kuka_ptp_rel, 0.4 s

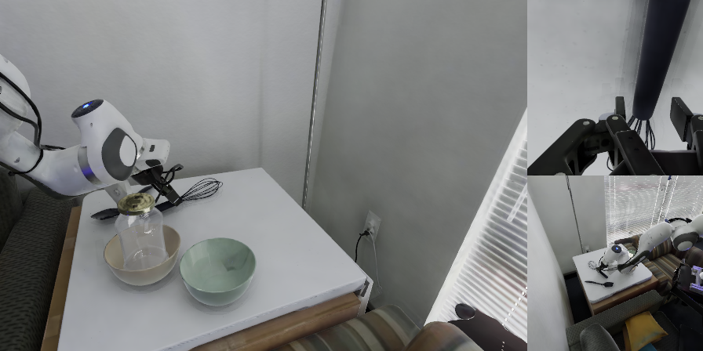R joints 25 75 -12 -63 -14 165 51, 812 246 35, 51 -4 -86, 23 97 9, 44. Camera 324 -347 498, 76 46 -46, 54 -84 5

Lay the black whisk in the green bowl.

PTP_REL {A1 -0.17, A2 0.89, A3 0.13, A4 0.98, A5 -0.04, A6 0.09, A7 0.06}
GRIP(1.2)
